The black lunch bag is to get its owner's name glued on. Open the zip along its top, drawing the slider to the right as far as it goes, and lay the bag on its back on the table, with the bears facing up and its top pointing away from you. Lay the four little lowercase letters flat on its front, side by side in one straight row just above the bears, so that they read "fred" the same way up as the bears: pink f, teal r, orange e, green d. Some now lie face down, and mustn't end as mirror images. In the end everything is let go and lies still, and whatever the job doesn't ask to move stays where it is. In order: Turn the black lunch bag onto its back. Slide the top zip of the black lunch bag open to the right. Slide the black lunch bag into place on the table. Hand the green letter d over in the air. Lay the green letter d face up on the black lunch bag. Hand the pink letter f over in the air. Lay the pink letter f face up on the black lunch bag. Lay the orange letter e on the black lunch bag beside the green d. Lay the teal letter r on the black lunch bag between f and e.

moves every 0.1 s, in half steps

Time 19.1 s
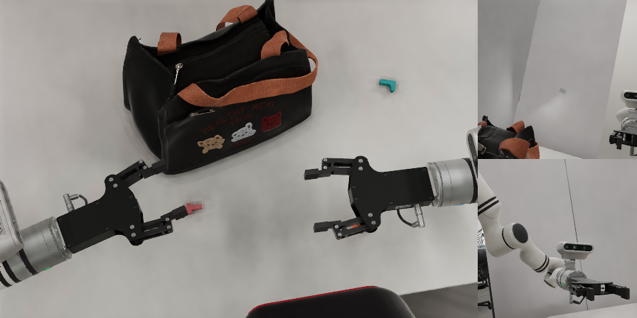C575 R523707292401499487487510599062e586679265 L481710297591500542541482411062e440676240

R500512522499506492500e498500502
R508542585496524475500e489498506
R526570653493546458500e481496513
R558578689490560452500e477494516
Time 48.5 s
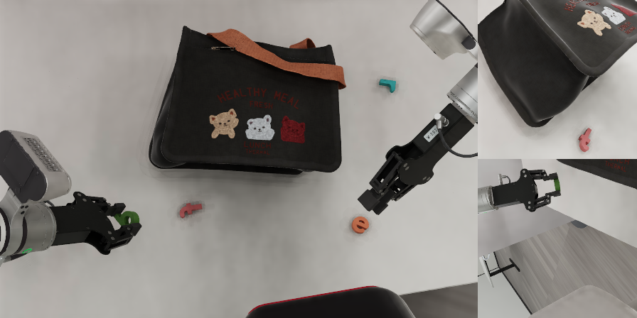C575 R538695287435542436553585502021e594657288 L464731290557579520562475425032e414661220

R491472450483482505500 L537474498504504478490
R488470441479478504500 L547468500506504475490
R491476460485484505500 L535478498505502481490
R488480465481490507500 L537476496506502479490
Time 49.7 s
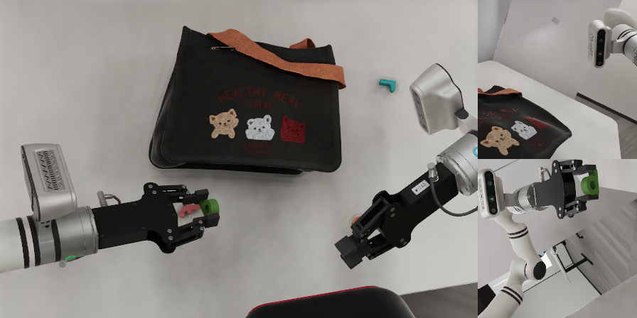C575 R530690274417511445533589468021e608667270 L494711291592532525536463415032e427674219

R487518528503540505500 L553464499509504469490
R487518526505538507500 L549466500511504470490
R490514525505534507500 L543470499509504473490
R493510517503524505500 L531476499505502481490
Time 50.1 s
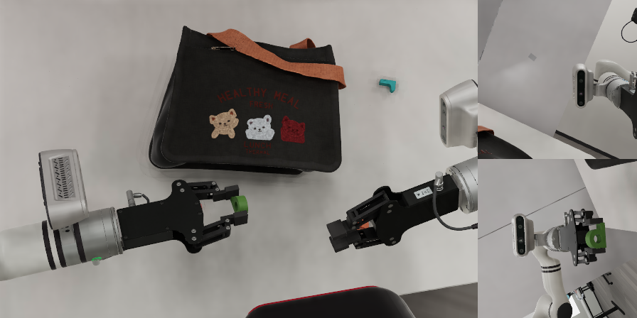C575 R527692279406509467521591464021e613671256 L502705291596512524527463411032e433678222

R493510515504520503500 L524480500507502483490
R493510515504520503500 L520482500507502483490
R496508513504520503500 L520484500505502485490
R496506510504516503500 L516486499504502487490
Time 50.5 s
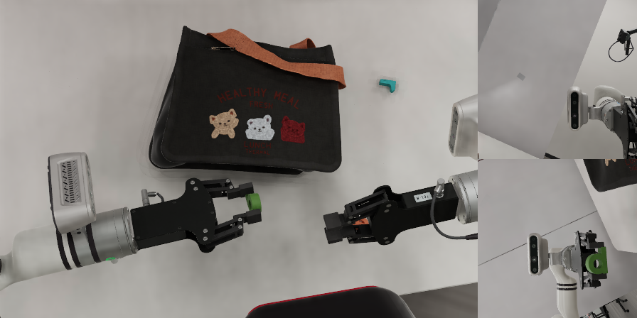C575 R526694281402507480514592464021e613673248 L506702291597501523522464409032e437679225

R497506508502510502500 L510490500501502492490
R497504508502510502500 L508490499503502492490
R499504508504514503500 L508490499504500489490
R499506508506516503500 L511490498504502487490
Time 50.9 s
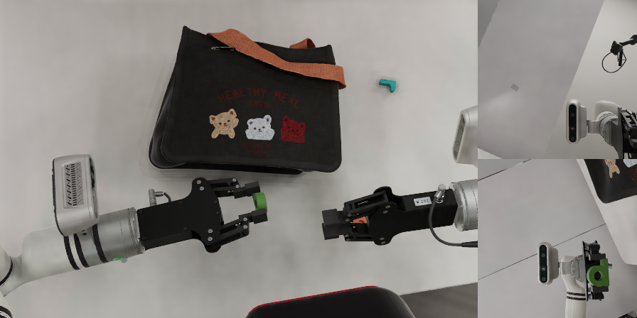C575 R526695283401506488510593465021e612675243 L508701291597494523519465409032e439680228

R498506510504516503500 L510490500504502487490
R497504508504514503500 L510490500504502487490
R499502504502508500500 L506492499503502492490
L504494501
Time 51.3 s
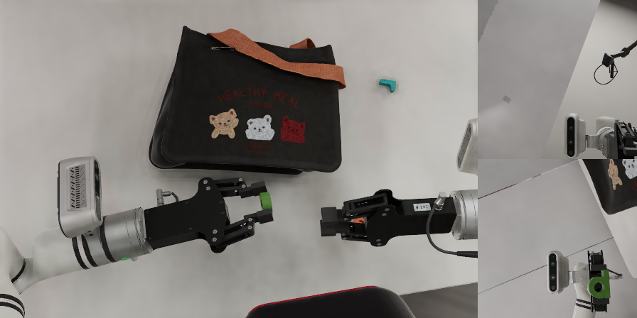C575 R525695284400505495506594466021e611676238 L509700291597487522516466407032e441680232

L500496500
hold
hold
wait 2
R477508516500502500514
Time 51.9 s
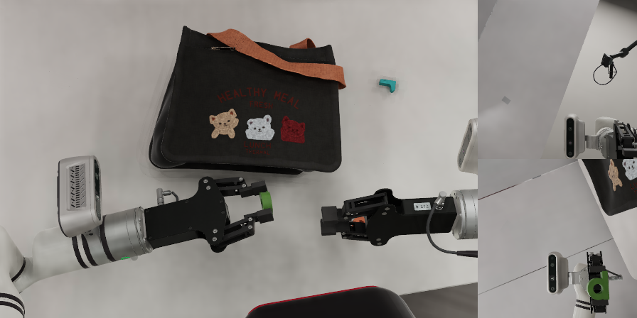C575 R525696285400505496506594466024e611676238 L509700291597487521516466407032e441680232

R456514529500502500514
R450512528500500502510
R467506516
R470504509
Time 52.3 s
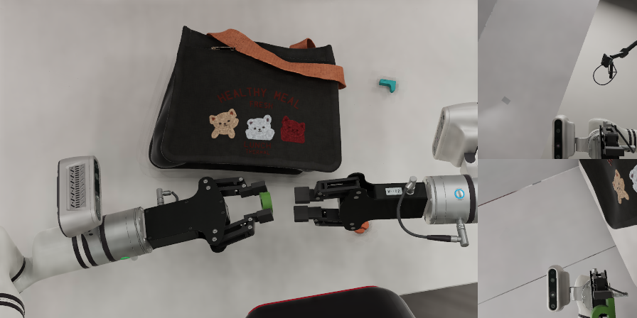C575 R518698289400505497506594466035e607678242 L509700291597487521516466407032e441680232

R471504505
R471502503498498500500
R477502502
R479500502
